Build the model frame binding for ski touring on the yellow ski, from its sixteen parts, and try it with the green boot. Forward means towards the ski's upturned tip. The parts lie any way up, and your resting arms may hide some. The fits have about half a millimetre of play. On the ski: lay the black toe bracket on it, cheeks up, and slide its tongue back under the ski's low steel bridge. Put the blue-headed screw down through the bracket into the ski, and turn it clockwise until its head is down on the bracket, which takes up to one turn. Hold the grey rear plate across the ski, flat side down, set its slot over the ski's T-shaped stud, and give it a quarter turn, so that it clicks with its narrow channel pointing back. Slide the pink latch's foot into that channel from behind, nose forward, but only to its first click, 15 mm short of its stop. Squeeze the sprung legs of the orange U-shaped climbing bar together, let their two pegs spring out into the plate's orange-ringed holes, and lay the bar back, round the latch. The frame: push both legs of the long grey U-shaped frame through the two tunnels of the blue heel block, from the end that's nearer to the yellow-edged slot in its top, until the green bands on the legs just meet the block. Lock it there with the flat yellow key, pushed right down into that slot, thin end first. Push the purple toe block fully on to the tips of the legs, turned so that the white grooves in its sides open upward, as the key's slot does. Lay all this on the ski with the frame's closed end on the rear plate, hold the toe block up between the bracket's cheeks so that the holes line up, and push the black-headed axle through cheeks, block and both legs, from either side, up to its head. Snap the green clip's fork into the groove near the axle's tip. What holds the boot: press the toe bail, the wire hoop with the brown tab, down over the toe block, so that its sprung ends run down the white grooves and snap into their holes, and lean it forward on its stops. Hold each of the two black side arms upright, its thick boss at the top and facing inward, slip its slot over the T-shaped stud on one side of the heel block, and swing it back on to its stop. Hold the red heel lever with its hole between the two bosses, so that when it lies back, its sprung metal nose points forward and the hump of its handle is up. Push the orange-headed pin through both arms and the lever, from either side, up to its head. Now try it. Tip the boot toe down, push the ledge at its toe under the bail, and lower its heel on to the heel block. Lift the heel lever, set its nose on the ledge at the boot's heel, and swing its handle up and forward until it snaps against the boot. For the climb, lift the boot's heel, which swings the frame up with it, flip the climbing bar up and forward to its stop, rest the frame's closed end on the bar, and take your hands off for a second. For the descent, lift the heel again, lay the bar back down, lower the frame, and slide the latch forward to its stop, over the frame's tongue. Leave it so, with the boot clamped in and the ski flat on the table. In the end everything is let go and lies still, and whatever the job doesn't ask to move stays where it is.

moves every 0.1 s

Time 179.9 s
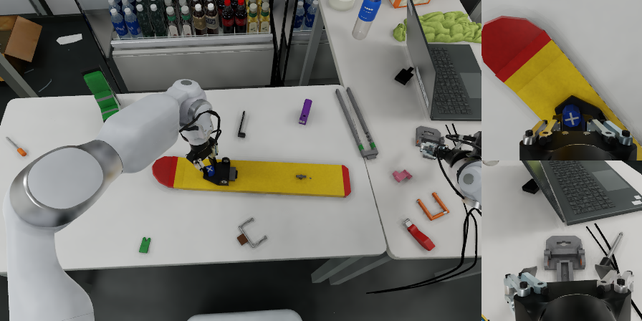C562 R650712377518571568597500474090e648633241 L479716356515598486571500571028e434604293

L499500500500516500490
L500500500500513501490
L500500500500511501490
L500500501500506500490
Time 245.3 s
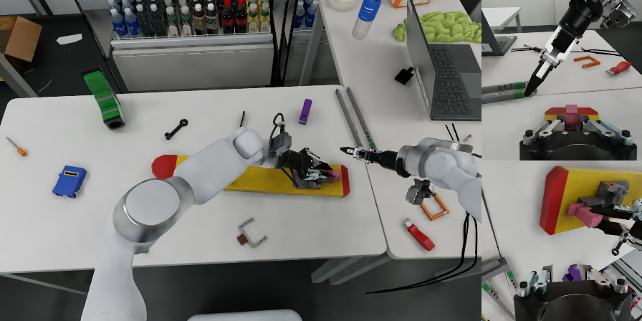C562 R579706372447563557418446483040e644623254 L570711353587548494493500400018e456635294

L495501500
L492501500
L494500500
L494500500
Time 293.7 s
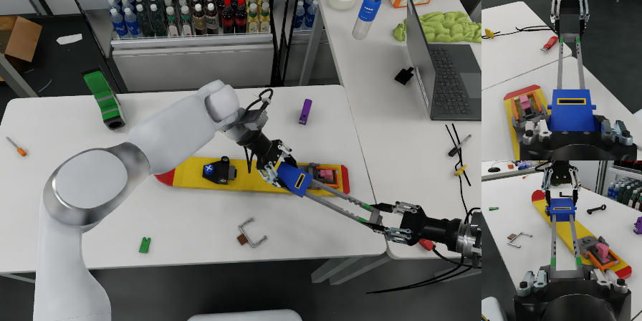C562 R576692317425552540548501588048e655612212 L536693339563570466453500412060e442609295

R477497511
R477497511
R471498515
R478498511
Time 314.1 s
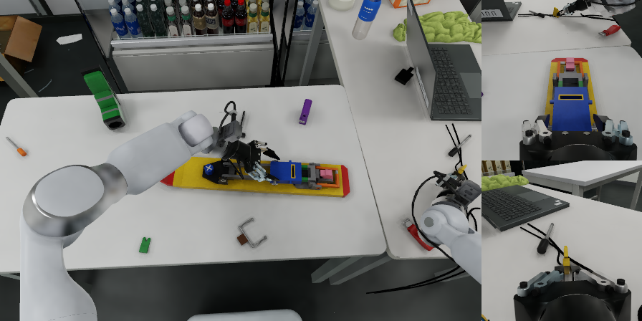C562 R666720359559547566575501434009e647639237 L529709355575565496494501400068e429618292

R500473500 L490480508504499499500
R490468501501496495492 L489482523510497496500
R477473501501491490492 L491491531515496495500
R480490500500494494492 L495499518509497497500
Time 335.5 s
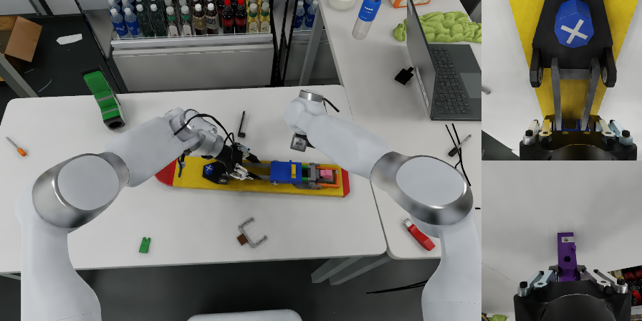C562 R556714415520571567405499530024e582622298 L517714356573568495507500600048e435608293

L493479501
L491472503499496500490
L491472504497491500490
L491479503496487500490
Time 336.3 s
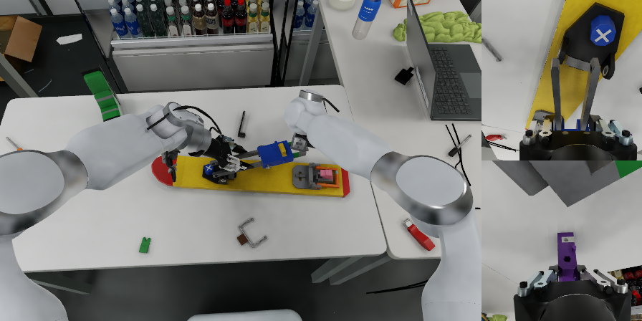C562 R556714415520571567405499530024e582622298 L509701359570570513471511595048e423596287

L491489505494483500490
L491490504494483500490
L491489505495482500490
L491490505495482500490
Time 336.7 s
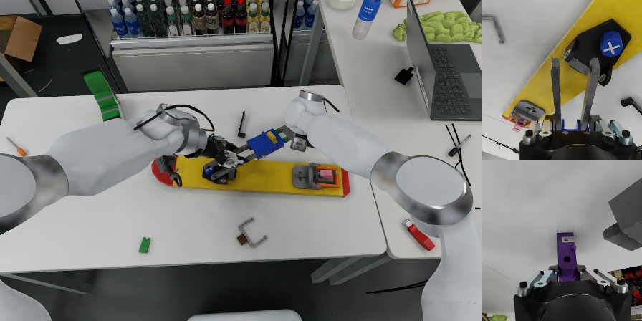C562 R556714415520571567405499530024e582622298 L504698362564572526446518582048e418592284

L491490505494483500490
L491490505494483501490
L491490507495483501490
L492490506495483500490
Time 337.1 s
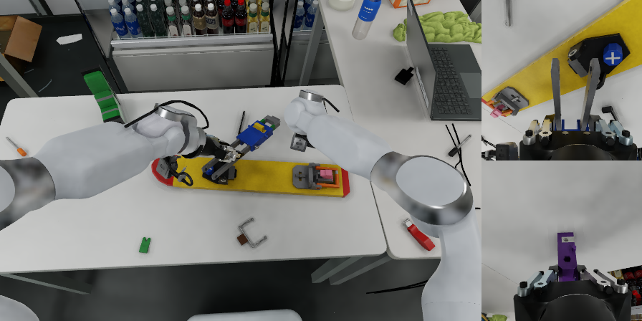C562 R556714415520571567405499530024e582622298 L499696365555576535426524563048e415589281

L490490506495482500490
L490490506495482500490
L491490506495483500490
L490491506494483501490e504490498
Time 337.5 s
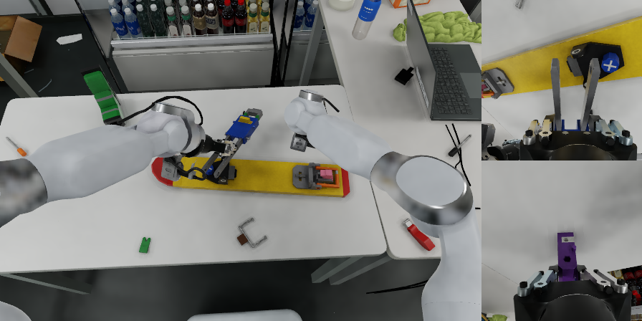C562 R556714415520571567405499530024e582622298 L494693367543580541412528539048e414586280

L490490507495483501490e505489499
L490490508495483501490
L490491508495482501490
L490490509495482501490
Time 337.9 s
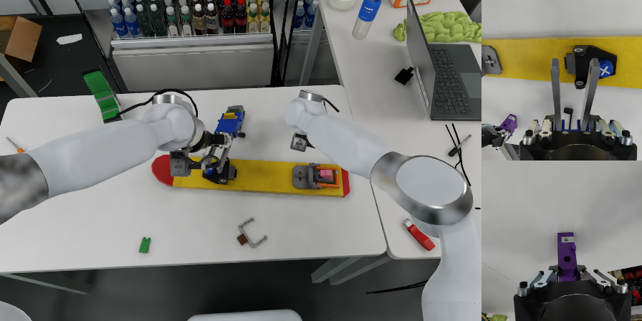C562 R556714415520571567405499530024e582622298 L489691369530585543405528511048e416583280

L490489510496482500490
L489490511496482501490
L489490510495482501490
L490489511496482500490
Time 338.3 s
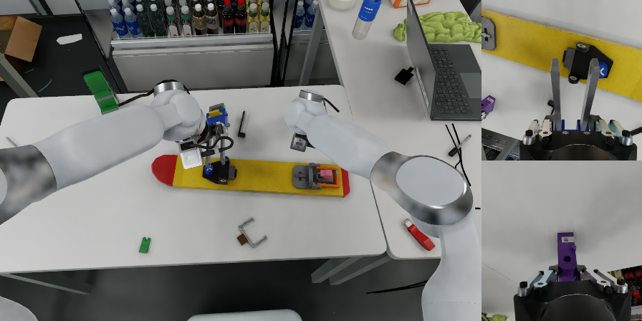C562 R556714415520571567405499530024e582622298 L484689371517589542405526483048e419581281

L489489511496482501490
L489490510495482501490
L489489511496482501490
L488490511496482501490
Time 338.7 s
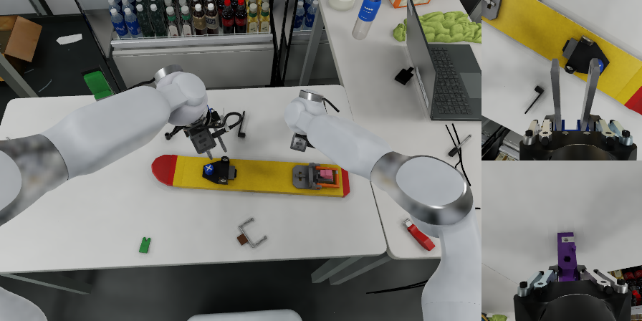C562 R556714415520571567405499530024e582622298 L479686374505593537413522456048e424581282

L489492510495482501490
L489492510495481501490
L488492511495481500490
L488492511495482500490
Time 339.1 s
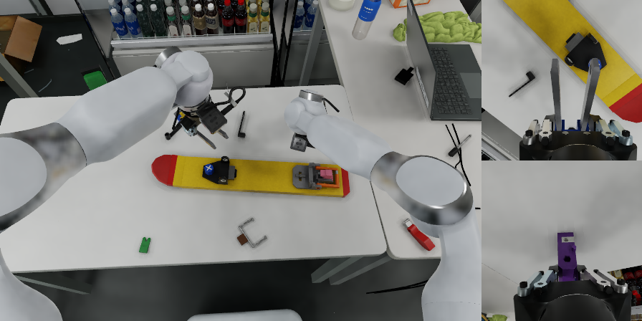C562 R556714415520571567405499530024e582622298 L474683376494596528427516433048e429582285

L488492510496483501490
L493494508498489501490
L494495507499491500490
L493496505498490500490e504509505
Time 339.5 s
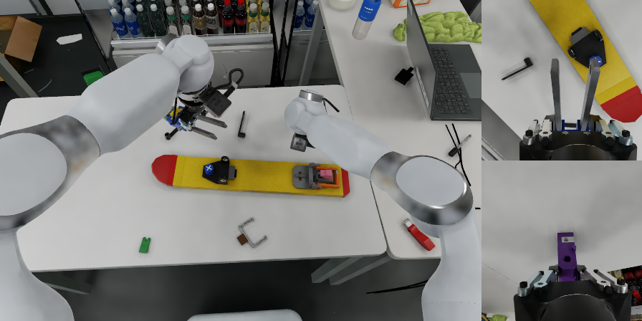C562 R556714415520571567405499530024e582622298 L471681377489597523440511421048e433584287

L493496506497490500490e506510505
L497496506498492500490
L495496506499491500490
L494496505498490500490
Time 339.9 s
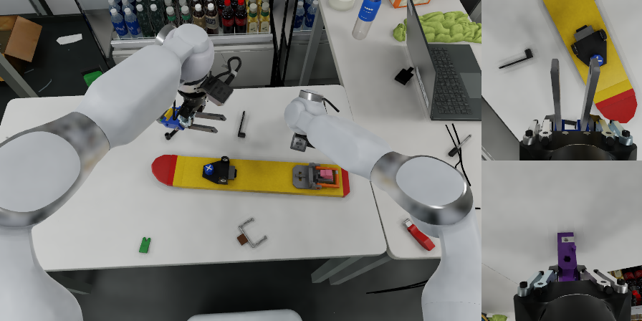C562 R556714415520571567405499530024e582622298 L469680379486598517450508414048e436586289

L495497505498493500490
L498498504
L499499502
hold
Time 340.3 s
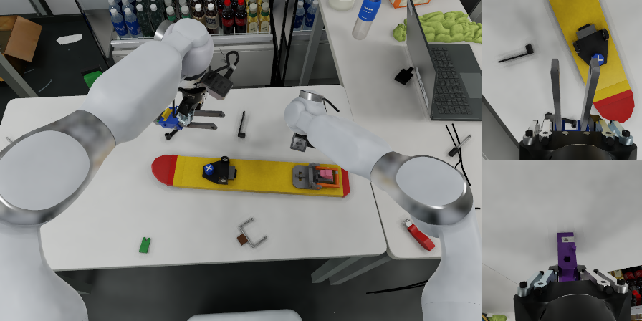C562 R556714415520571567405499530024e582622298 L468680379485598515453507412048e438588290

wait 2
R500487500
R500474500
R492460493503501505490
R483455485506501510490
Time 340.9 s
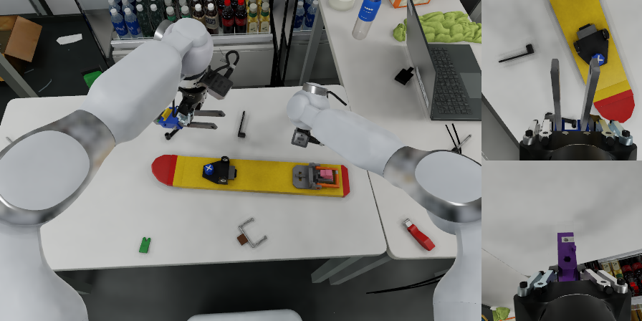C562 R555703413518570569405494532024e588616297 L468680379485598515454507412048e438588290

R471459474507500514490
R464463468507501515490
R462466464507501515490e535494485
R461466464508500516490e532499485
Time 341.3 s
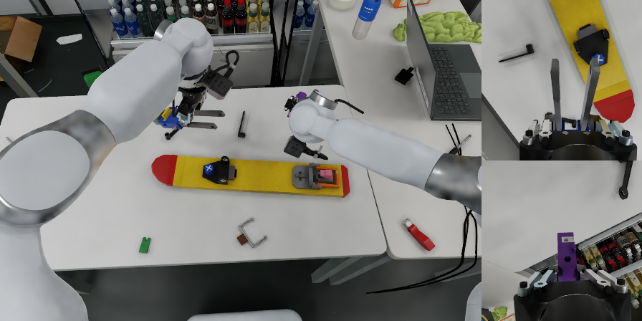C562 R543688401506565576410470532024e602610292 L468680379485598515454507412048e438588290

R462467463508500516490
R463468463507500515490
R462466464507500515490
R464466464508501516490
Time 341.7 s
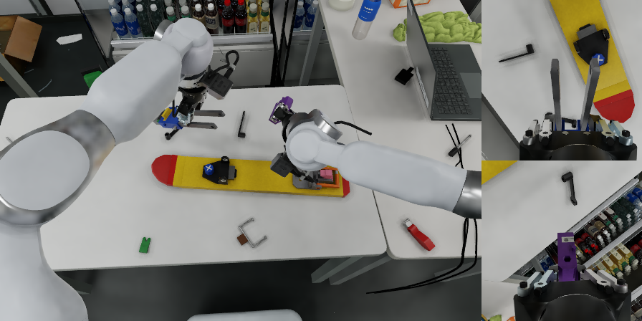C562 R530675387494556583421447530024e611610288 L468680380485598515454507412048e438588290

R464467463508501516490e512515492
R464468463507501515490e509521495
R463470463507501515490
R462469464508501516490
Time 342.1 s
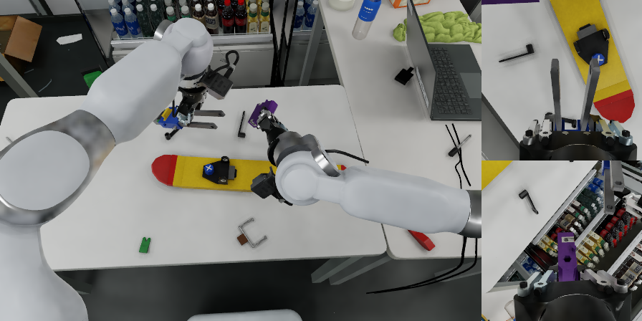C562 R516661373486543589435428524024e613620286 L468680380485598515454507412048e438588290

R462472464507501516490e488587491
R462477463505501517490
R472490479502500511490
R485502495500499505490e484533494
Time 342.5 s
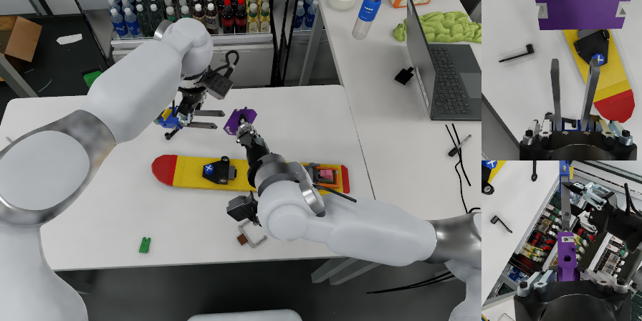C562 R504653362480534592448417519024e607645283 L468680380485598515454507412048e438588290

R494504504e487528494
R495506502
R495504502
R495503503e487521495
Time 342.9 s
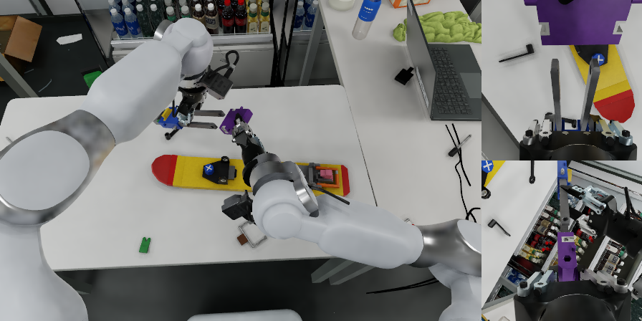C562 R502655363479534592449416519024e604652282 L468680380485598515454507412048e438588290

R494504503500501501490e484527492
R496506501
R500502501
R502499501e498507497
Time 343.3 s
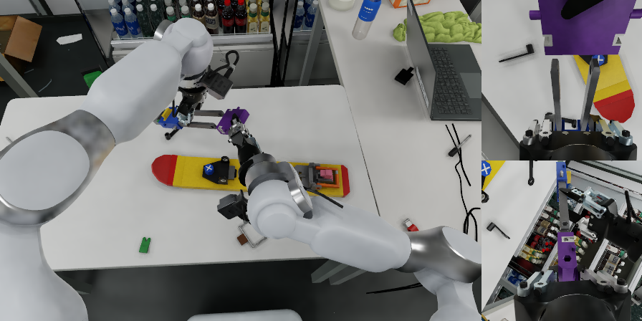C562 R500656364480533592449416519024e599658280 L468680380485598515454507412048e438588290

Re498507497
hold
hold
hold
R496502504
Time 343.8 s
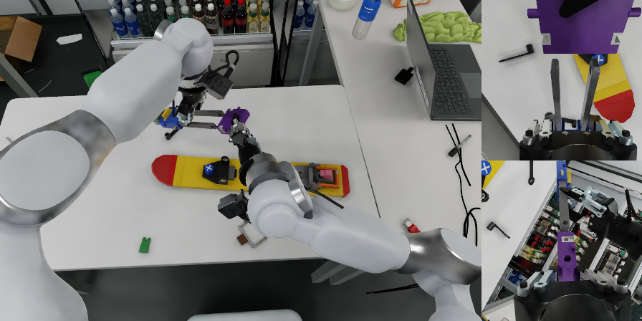C562 R500656364480533592450416520024e598660279 L468680380485598515454507412048e438588290

R493505506
R494505506e485519493
R496505504e484523490
R496507503
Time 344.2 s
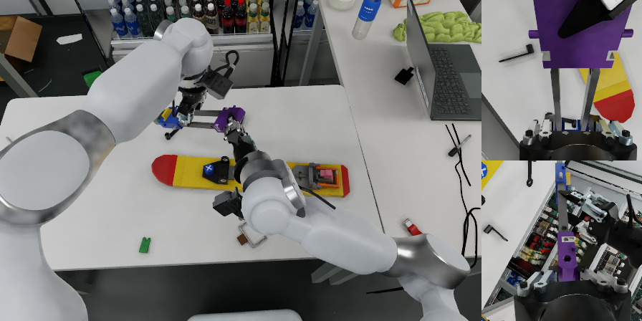C562 R497658366480533592450416519024e593666277 L468680380485598515454507412048e438588290

R496505504
R496503504e488514493
R496504503e486516491
R496506502
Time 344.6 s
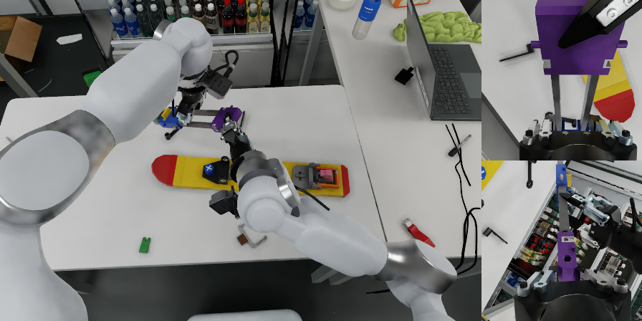C562 R495659367480533592450416519024e590669276 L468680380485598515454507412048e438588290

R498503502
hold
hold
hold
R494505504
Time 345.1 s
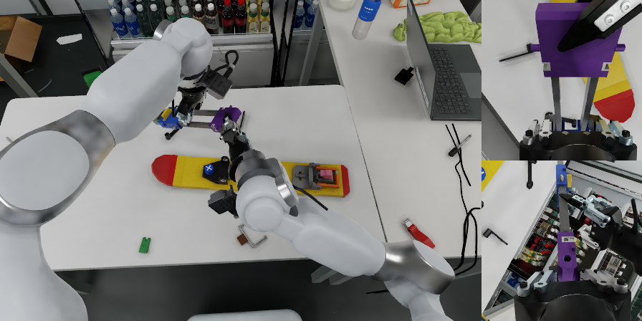C562 R495660368480533592450416520024e588670275 L468680380485598515454507412048e438588290

R488509507
R486511508
R488510507e485509497
R491508505e487509495
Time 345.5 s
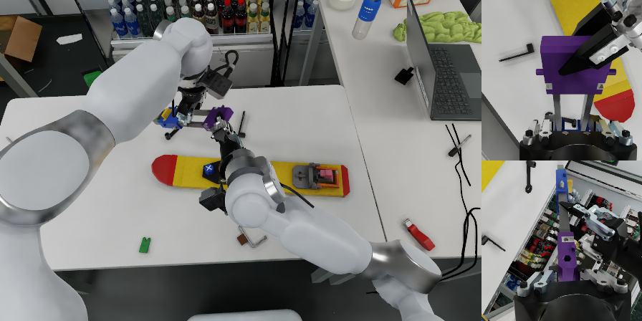C562 R490663371480533592450416519024e583672275 L468680380485598515454507412048e438588290

R493507504
R494505504
R494505504
R494505504
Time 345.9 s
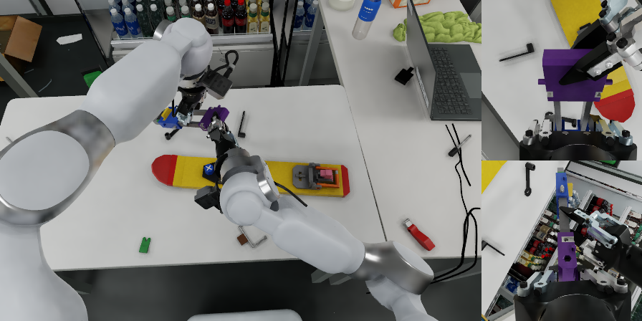C562 R487665372480533592450416519024e580673275 L467680380485598516454507412048e438588290

R496504503
R496504502
R496504503e493505497
R497503502e495504497
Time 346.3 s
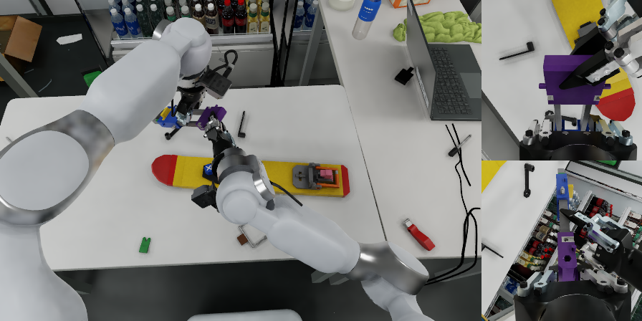C562 R485666373480533592450416519024e579674275 L467680380485598516454507411048e438588290

R499503501 L502500499
R500503500 L503500498
R500503500 L503500498
R500503500 L503500498
R500503500 L503500498
R500503500 L503500498
R500503500 L503500498
R500503500 L503500498
R500503500 L503500498
R500503500 L503500498
R500503500 L503500498
R500503500 L503500498
R500501500499499500514 L503500498
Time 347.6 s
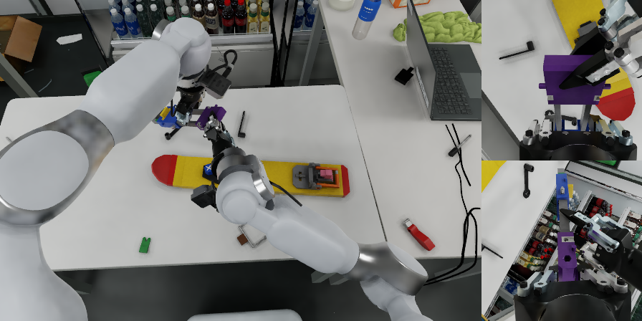C562 R485666373479533592450416519025e578674274 L467680380485598516454507411048e438588290

R500500500499499500508 L503500498
R501500500500500499505
L497499502
R502496493 L497499502
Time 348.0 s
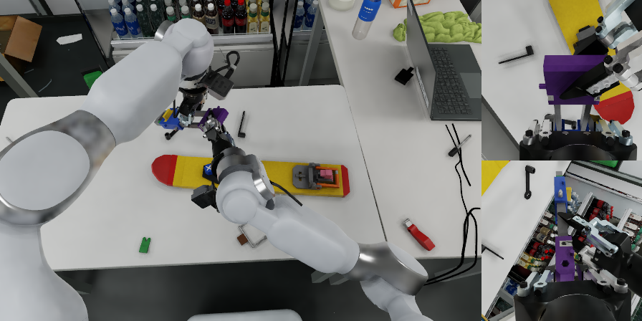C562 R485666373479534592449416520032e579674274 L468680379485598515454507412048e438588290

R504493486 L498499502
R503491480 L498499502
R503492478501500501500 L498499501
R507488480502500502500e506509489 L502501499502504500490
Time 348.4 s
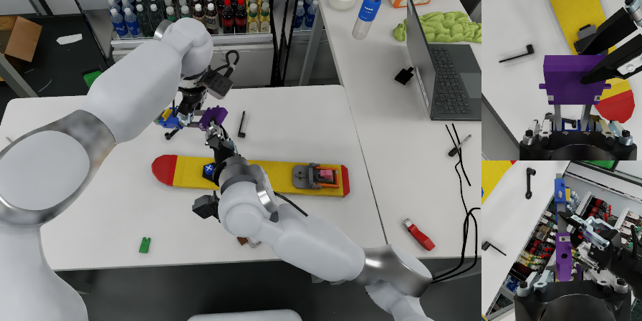C562 R487663365480533592450416519032e582675273 L468679380486598516453508412048e437587290

R512484482503499502500e509509488 L505502498503509500490
R524492490506499503500 L508504494503512500490
R533501497509500504500 L509504494503512500490
R538511498508500504500 L509504493503512499490
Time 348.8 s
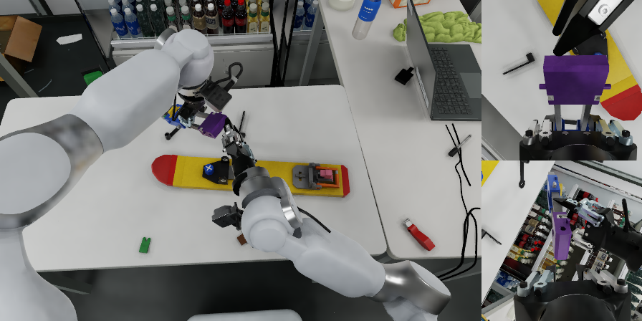C562 R497660363477522595454412509032e591679264 L471680379489597524440512421048e433585288

R522507497504500503500e513518468 L506502495501507499490
R523508499504500504500e508520464 L504503495501507500490
R528507499507500507500 L507503496503510500490
R540514500507501505500 L508503494503512499490e486501496
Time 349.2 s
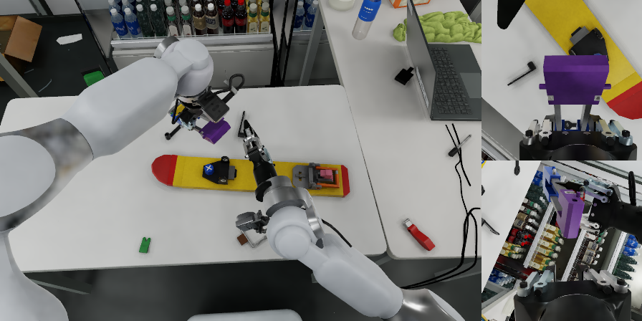C562 R508662363475511596461408500032e599685251 L473681378493596528430515430048e430584286

R525509499505500503500 L506503495502508500490e489504498
R526508500505501504500e505512466 L508503495502507499490
R531505500507501507500e503515458 L511504494502510499490
R540513500505502508500 L509504494502512499490
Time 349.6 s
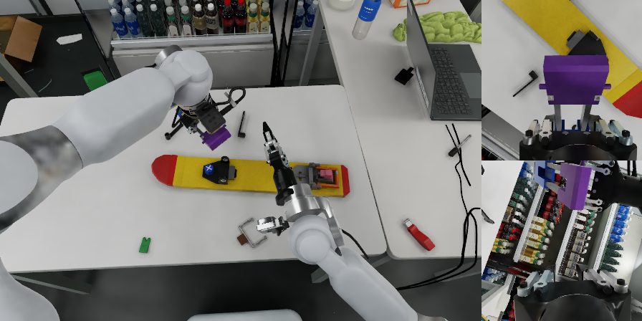C562 R519664363475499597469405491032e604689237 L476682377497594533421518441048e426584285

R528510501503501504500 L506502497502508499490
R528507502503502504500 L505503496502507500490
R532503501506501508500e499507470 L507503495503510500490
R540509502506502508500e497508465 L509503494503512499490
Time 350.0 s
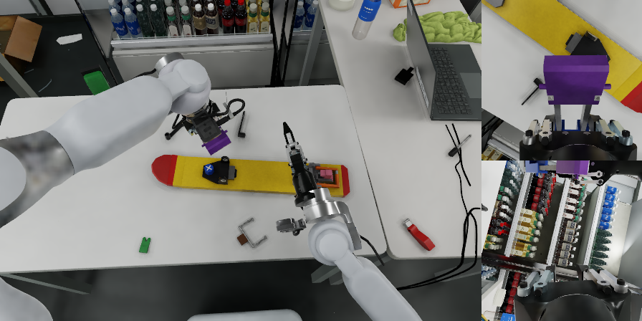C562 R531665364476488596478404483032e607690227 L479683376503593537414521453048e423583283

R529511501502502506500 L506502495502508499490
R528507502502501506500 L505503496502507499490
R532502501504501509500 L508503496503510499490
R540507502504502509500e498502480 L508503494503512500490
